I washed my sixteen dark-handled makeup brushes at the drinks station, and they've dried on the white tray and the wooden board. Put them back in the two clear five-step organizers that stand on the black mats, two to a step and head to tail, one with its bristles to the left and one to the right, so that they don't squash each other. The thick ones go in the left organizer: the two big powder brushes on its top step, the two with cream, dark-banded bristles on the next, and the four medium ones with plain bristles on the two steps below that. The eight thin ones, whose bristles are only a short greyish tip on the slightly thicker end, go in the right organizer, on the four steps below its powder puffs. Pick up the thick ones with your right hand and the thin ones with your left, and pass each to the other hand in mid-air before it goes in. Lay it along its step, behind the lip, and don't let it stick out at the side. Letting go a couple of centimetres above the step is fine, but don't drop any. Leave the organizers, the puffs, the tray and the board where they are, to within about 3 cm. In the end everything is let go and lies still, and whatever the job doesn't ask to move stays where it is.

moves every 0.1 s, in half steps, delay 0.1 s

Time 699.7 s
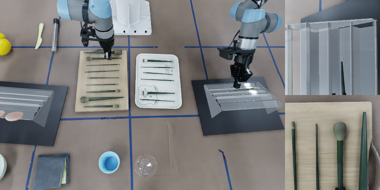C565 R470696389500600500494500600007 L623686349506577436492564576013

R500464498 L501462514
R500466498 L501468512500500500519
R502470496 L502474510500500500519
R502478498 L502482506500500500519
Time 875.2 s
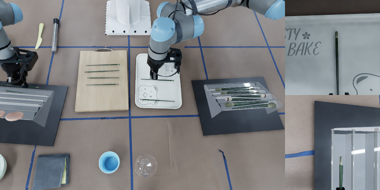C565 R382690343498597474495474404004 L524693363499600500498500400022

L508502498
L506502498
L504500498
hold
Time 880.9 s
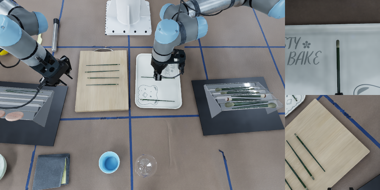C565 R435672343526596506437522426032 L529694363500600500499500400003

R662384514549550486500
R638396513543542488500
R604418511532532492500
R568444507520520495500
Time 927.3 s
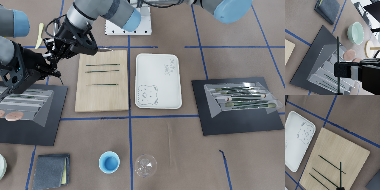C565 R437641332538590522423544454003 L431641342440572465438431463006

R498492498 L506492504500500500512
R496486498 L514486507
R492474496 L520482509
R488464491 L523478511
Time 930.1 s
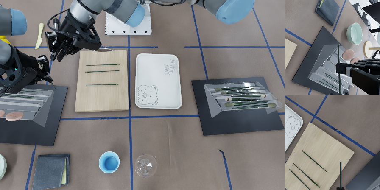C565 R426650330529595512427530439003 L433637343440572465438431463021

R354650487434440537497
R348636486432436539497
R348616486430434541497
R350592489430434543497
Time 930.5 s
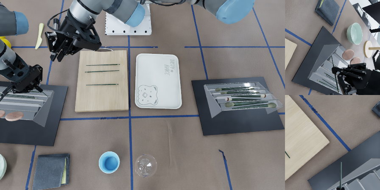C565 R409669328514599491442501419003 L433637343440572465438431463021

R358568489432436543497
R366544491436440543497
R380522494440446539497
R394504499446454537497
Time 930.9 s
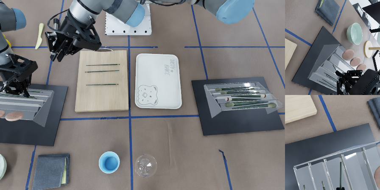C565 R391679326503594465468468411003 L433637343440572465438431463021

R410492500452460532497
R428486502461468526497
R448486503471478521497
R468488502481486513497
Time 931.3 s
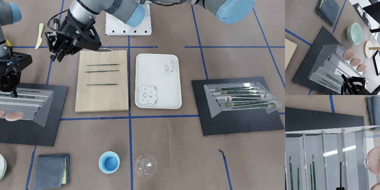C565 R380679326498584447489447416003 L433637343440572465438431463021

R482492503490492507497
R492496502496496504497
R496498502
hold
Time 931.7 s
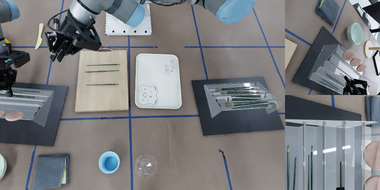C565 R377678326497581441495441419003 L433637343440572465438431463021

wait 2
L502508500502498498500
L504528500510492497500
L510558498522482491500
L516594499537468486500
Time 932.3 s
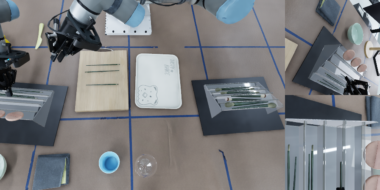C565 R376678326497581441496441419003 L434638343441573465438431461021

L524624501549454480500
L536648506559440477500
L550666510566428471500
L563676517568416467500
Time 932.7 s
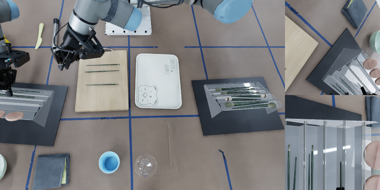C565 R376678326497581441496441419003 L437652343452583471442445439021

L575676524568408463500
L585668530564404459500
L588652536558404459500
L588632538550408458500
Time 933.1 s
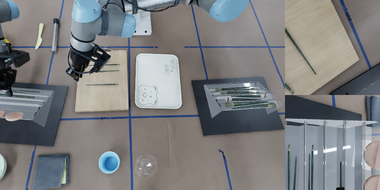C565 R376678326497581442496441419003 L445673345474595483464474410021

L582610538542416462500
L570586536532430466500
L553560527523448475500
L533538520515466483500
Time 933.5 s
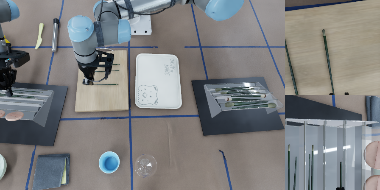C565 R376678326497581442496441419003 L456688350494600495496495400021

L517520513508480490500
L508508506504490494500
L502502504502494498500
hold
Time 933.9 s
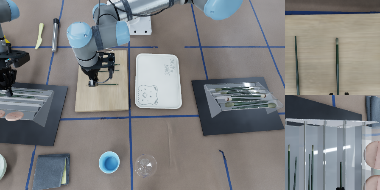C565 R376678326497581442496441419003 L459692351500600500507500400021

hold
hold
hold
hold
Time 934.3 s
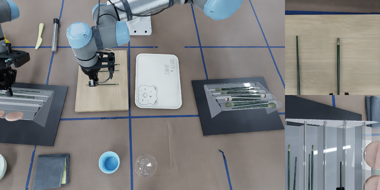C565 R376678326497581442496441419003 L459692351500600500508500400021

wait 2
R500510496 L500510500500502500494
R498520494 L498520498500502500494
R498518494 L500520498500502500494
R500524492 L498526498
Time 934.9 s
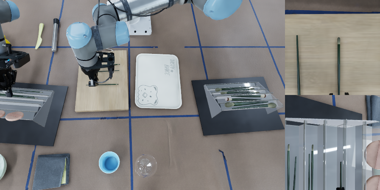C565 R376679326497581442496441419003 L459692352500600500508500400020

R500526492 L500528498
R500524492 L500524498
R500522494 L500520498
R500518494 L500516498
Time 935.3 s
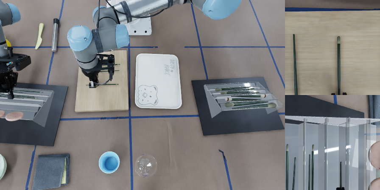C565 R376682325497581442496441419003 L458695351500600500507500400015

R500512496 L500512498
R502508498 L500508498
R502504500500500500514 L500506498
R502502500500500500506
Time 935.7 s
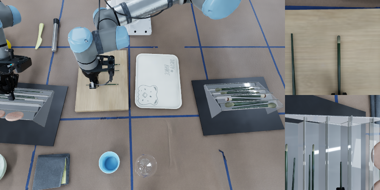C565 R376683324497581442496441419003 L458697351500600500507500400015

R502500500500500500506 L500502498500500500485
R502500500500500500506 L500500500500500500485
R500494502 L500500500500500500485
R500488504
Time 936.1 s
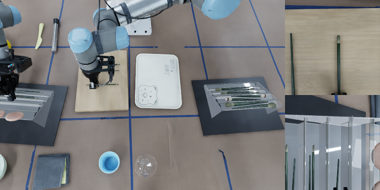C565 R376683324497581441496441419011 L458697351500600500507500400012

R500484506 L502500500500500500492
R500482506
R498478508 L500490500
R498472510 L500480500
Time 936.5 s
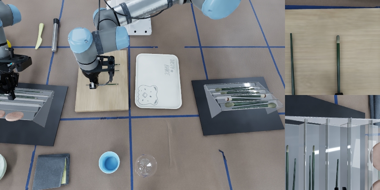C565 R377682325497581442496441419009 L458697351500600500507500400003

R498466510 L502472500
R497462512 L504468498
R498466510500500500522 L506472498
R498472508500500500522 L506476496
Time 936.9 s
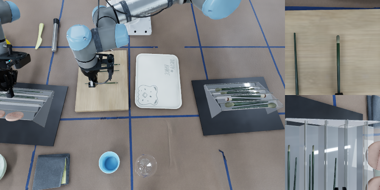C565 R377679326497581442496441419009 L458694352500600500507500400003

R498480506500500500523 L506484496
R498488504500500500522 L504492496
R498492502500500500513 L504496496
R498494500 L504498498
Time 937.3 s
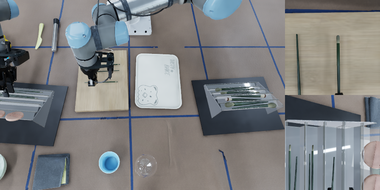C565 R377676327497581442496441419031 L458692352500600500507500400003

R498496500 L504500498
L504500498
L504500498
L504502498
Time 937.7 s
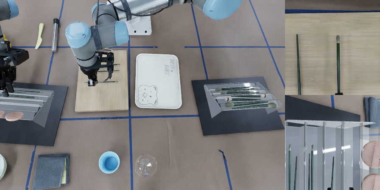C565 R376676327497581442496441419032 L458691352500600500507500400003

hold
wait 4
L496498500498502502497
L490496498494512506497
L478490497487528513497
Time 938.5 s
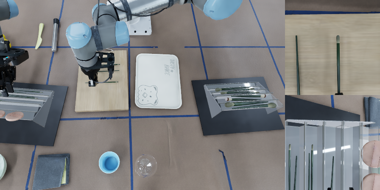C565 R376676327497581442496441419032 L459691351500600500507500400003

L464480496479546521497
L450468500471564529497
L442452501462580534497
L436436503452590538497
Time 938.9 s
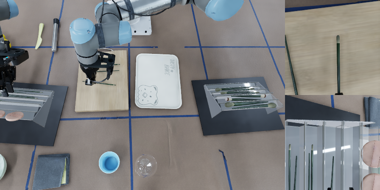C565 R376676327497581442496441419032 L455689350492599493491493401003

L435418509444596539497
L439400513438596541497
L445386519432592539497
L455376524430586537497
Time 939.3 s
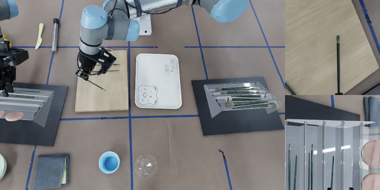C565 R376676327497581442496441419032 L448681350470593480457468415003

L465374526432576533497
L477380527437564527497
L485394525447552523497
L491418520459536516497
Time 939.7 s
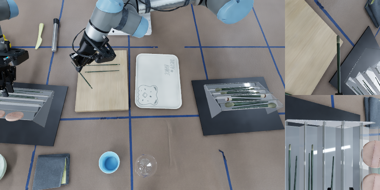C565 R376676327497581442496441419032 L443666353449580469440441446003

L495444514473524511497
L496466510484514507497
L498482508492506504497
L498490506
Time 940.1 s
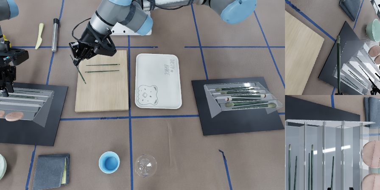C565 R376676327497581442496441419032 L443659354441573465438432462003

L498496504
L498498504
L498498504
hold
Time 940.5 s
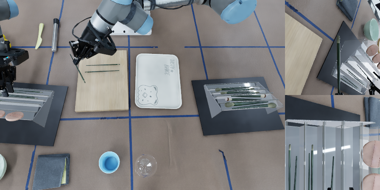C565 R376676327497581442496441419032 L443658355441572464438431463003

R504502500502502498500
R518508501506506492500
R540516504515512485500
R564522505523520477500
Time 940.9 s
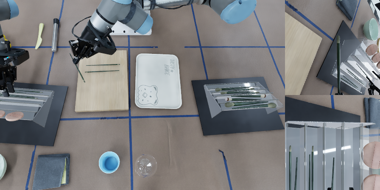C565 R377676327498582442494442419032 L442658355440572464438431463003

R590526510534530468500
R615524514544538460500
R639516519554546455500
R661502524563554451500
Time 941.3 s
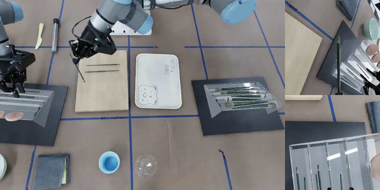C565 R387679328503588453479455413032 L442658355440572464438431463003

R677482531569560451500
R686460535572564452500
R692438538576566456500
R692414540578566458500
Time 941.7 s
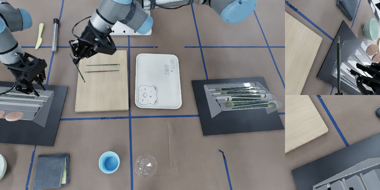C565 R408678332514596477452486414032 L443658355440572464438431463003

R686396539578564464500
R674382539576560468500
R658376536569554473500
R637380531563546479500
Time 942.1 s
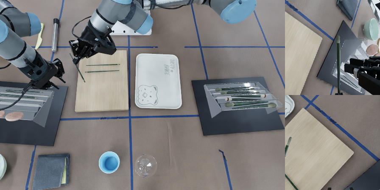C565 R431667337527596503431522431032 L443658355440572464438431463003

R611394526551536485500
R579418518539526490500
R550446510524516493500
R528468505514510497500
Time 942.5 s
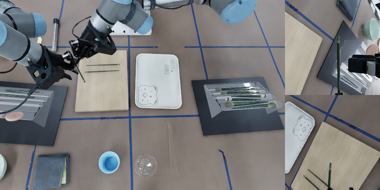C565 R445655340536591519424541450032 L443658355441572464438431463003

R514484501508506498500
R506492500
R502496498
hold
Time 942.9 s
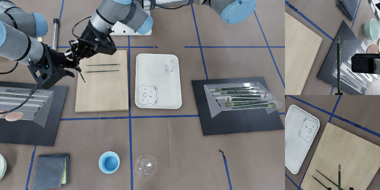C565 R448652341538590523423544454032 L443658355441572464438431463003

hold
hold
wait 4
R502510506498498500488
R503518512498498500488
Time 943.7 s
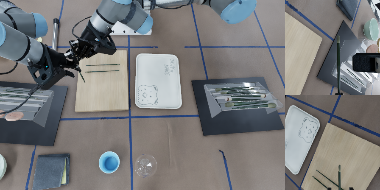C565 R448652341538590523422544455031 L443658355440572464438431463003

R503524518500498500488
R505530522
R505530522500500500495
R505530522
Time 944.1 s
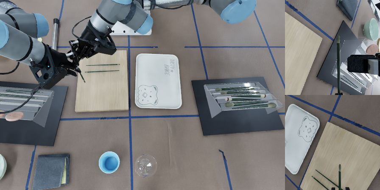C565 R448654342538590522423544454019 L443658355440572464438431463003

R503528520
R503522518
R503520514
R501516512
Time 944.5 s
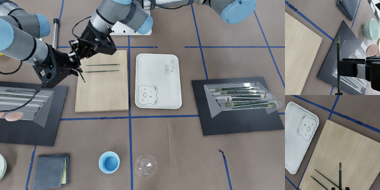C565 R449657344538590522423544454019 L443658355440572464438431463003

R502512510502500500480
R502510508502500500480
R502506506502500500480
R502504504
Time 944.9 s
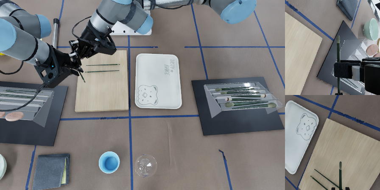C565 R449658345538590522423544454015 L443658355440572464438431463003

R500504504500500500489 L498500500500500500519
R500504504 L498500500500500500519
R500502504 L498500500500500500519
R500502504 L498500500500500500519
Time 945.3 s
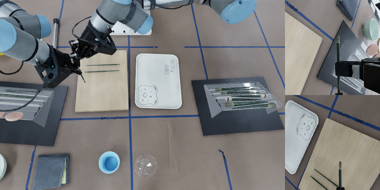C565 R449658345538590522422544455004 L443658355440572464438431463006

R498494502 L506494504500500500512
R496486498 L514488507
R492476496 L519480511
R488466491 L523478513
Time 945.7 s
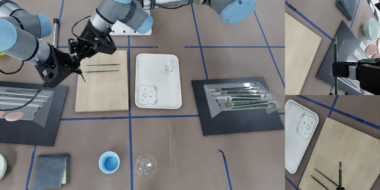C565 R449658346538590523423544455004 L443657355440572464438430463022

R488470491 L520484509
R490476492 L516490507
R494484494 L510496504
R496490494 L508498502
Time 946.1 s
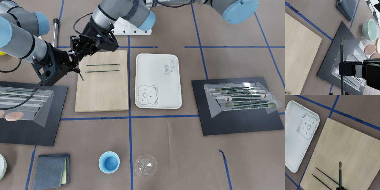C565 R448655345538590523423544454004 L444654357440572464438430463021

R496494496 L506500500
R498494496 L504502500
R498496496 L504502500
R498496498
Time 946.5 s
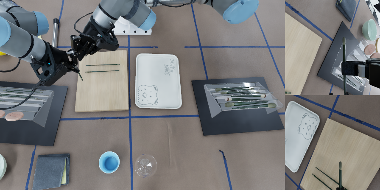C565 R447654345538590522423544455004 L445654357440572464438431463021

R500498498
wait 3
R498504498498498500496
R484512493494494502496
R465526486486486503496
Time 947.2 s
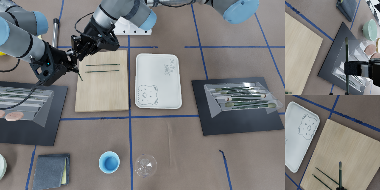C565 R447654344538590522423544454004 L445654357441572464438431463021

R441542477476478505496
R415556470468468508496
R392568463459458510496
R370574457453450516496
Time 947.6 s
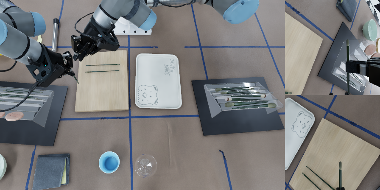C565 R441658342535592517426538444004 L445654357441572464438431463021

R352578453449442519496
R338578452447436523496
R328574451447432527496
R322568455448430531496
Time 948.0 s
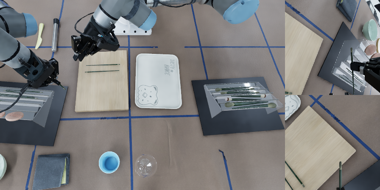C565 R424667336525597504439519423004 L445654357441572464438431463021

R320560457450430536496
R324550461454432538496
R333540468460434540496
R347530472466440538496
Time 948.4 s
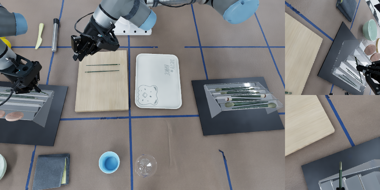C565 R403675330513599488463494407004 L445654357440572464438431463021

R367522479472448535496
R391516485479458529496
R420510490485468523496
R448506495491480516496
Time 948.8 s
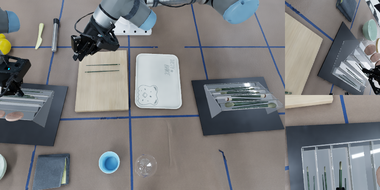C565 R386677327502597478487478403004 L445654357440572464438431463021

R470504499494488510496
R484504499498494504496
R492504502
R498502502
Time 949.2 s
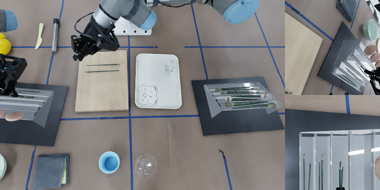C565 R382678326499597474494474403004 L445654357440572464438431463021

R498502502
R498504502
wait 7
L500506502502498500500
L500518504510494497500
L500540510520484493500
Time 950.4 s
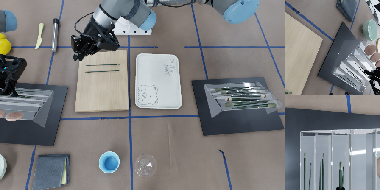C565 R381678327499597475495475403004 L445654357441572464438431463021

L499564520535472490500
L501586528547460484500
L504604540557446481500
L512616549563434475500
